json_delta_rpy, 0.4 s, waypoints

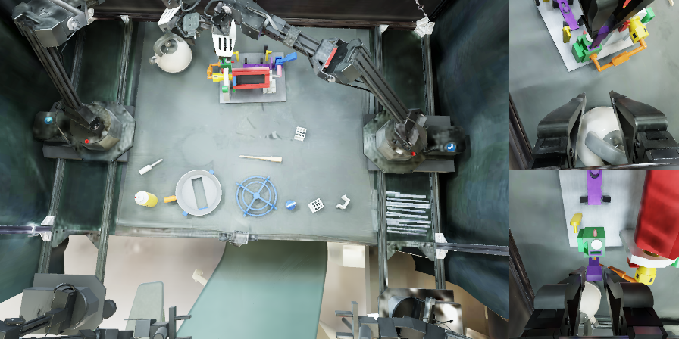R 249 91 111, 0 23 -97, -100 -5 -1, 19. L 291 178 108, -39 -48 -79, -91 32 26, 29. Camera -291 -28 1016, 18 0 -98, 4 -100 0

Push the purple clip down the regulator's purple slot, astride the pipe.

{"right": {"position": {"x": -0.8, "y": -1.9, "z": -4.8}, "rotation": {"roll": -0.7, "pitch": 0.2, "yaw": 0.0}, "grip": 0.00}, "left": {"position": {"x": 0.1, "y": 0.0, "z": 0.5}, "rotation": {"roll": 0.0, "pitch": -0.1, "yaw": -0.1}}}
